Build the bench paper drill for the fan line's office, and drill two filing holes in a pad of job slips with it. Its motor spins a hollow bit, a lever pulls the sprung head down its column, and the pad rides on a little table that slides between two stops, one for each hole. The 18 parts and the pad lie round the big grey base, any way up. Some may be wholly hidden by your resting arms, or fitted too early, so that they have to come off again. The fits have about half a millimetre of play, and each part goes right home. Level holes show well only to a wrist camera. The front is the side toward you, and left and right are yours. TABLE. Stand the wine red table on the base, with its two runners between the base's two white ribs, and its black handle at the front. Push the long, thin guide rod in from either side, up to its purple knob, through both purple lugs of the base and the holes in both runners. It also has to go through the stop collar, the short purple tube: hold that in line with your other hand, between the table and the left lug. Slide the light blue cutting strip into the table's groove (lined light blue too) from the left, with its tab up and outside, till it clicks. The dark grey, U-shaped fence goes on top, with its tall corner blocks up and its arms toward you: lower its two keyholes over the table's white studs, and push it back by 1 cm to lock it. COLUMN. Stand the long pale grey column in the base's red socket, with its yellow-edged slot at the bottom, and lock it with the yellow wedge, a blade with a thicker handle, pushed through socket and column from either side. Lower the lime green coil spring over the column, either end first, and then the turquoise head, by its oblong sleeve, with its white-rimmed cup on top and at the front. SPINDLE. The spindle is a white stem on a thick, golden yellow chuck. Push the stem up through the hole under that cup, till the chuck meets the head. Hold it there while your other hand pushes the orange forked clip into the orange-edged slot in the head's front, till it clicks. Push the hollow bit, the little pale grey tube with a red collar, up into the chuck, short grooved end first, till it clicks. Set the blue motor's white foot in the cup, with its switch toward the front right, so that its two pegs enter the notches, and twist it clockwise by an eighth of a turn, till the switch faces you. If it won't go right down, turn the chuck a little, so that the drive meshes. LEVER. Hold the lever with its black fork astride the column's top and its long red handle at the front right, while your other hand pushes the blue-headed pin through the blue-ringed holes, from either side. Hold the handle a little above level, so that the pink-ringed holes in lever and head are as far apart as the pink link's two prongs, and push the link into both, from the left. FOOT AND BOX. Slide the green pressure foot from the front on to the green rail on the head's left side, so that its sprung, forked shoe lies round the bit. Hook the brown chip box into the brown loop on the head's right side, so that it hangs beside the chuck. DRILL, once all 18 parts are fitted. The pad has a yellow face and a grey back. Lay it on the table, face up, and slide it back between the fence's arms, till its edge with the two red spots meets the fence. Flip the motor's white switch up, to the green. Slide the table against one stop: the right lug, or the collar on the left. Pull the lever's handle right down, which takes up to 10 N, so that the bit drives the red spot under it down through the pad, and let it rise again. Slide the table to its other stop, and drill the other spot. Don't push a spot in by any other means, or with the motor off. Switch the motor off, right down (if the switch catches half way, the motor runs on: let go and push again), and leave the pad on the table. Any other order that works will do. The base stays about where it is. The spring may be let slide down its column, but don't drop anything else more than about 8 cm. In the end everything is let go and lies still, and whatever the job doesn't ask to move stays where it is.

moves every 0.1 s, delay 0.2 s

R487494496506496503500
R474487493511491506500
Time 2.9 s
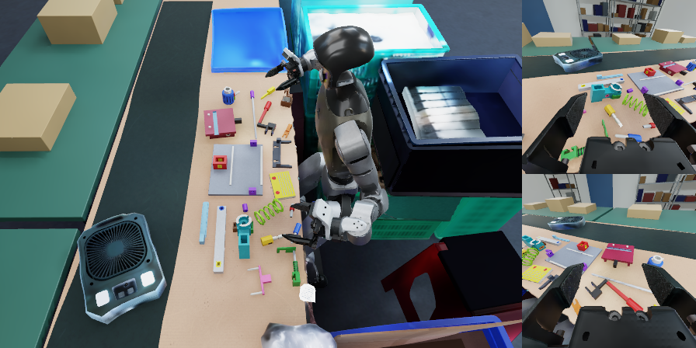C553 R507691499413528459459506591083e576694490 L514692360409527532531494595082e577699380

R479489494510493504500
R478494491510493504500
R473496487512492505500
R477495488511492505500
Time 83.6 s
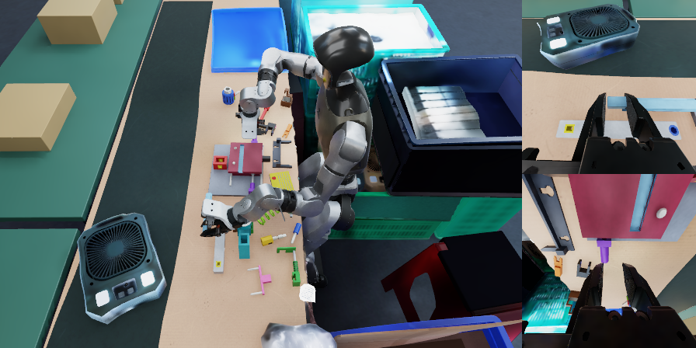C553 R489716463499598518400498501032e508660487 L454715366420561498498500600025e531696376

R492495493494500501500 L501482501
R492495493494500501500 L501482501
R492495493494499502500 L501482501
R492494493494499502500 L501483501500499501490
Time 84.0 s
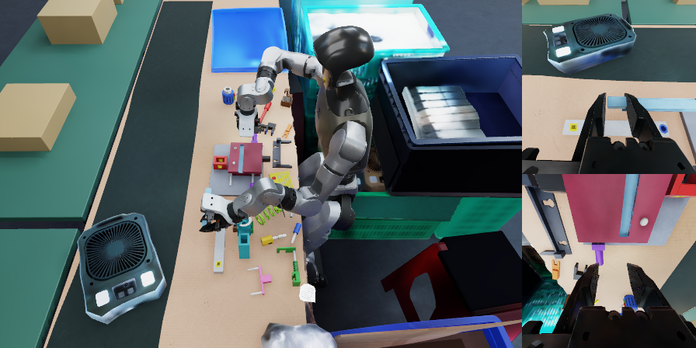C553 R487715461497599512400497502039e508660488 L454709366420560498498500600025e529695376

R493495494495499502500e500494501 L501486501
R492495493495500501514e500494500 L502486502
R492495492494500501514 L503485502500499501490
R491496492494499502508 L504484502
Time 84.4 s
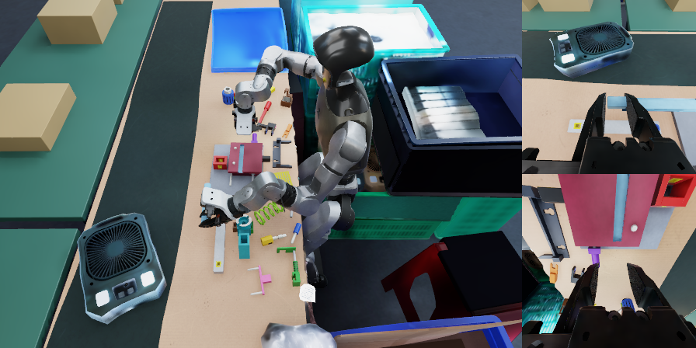C553 R485713459496600506400496501045e509659488 L455704367420559498497500600025e527693375

R490494490493499503500 L504484503500499502490
R489494491493499503500 L504483503
R489494492493499502500 L503484503499499501490
R488493491492499502515 L503490503
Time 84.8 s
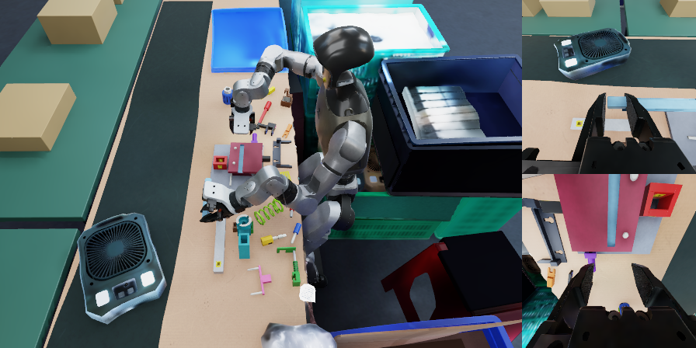C553 R482713457495600500400495501053e509659489 L456699368419558497497501600025e526692375

R487493489490499503515 L503495503
R486492488489499503509 L502497504
R485492488489499504500 L503500506
R484491488490499504500 L503502505
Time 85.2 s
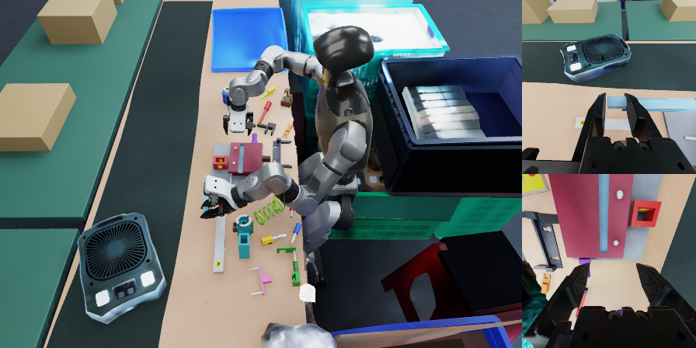C553 R478711454493599489400493500067e509660489 L457694368418556495496503600025e526690373

R485491487490499503500 L504501504502500500490
R485491486489499503500 L504501504
R486492486489499503500 L504500503
R491494490493499503500 L506502507
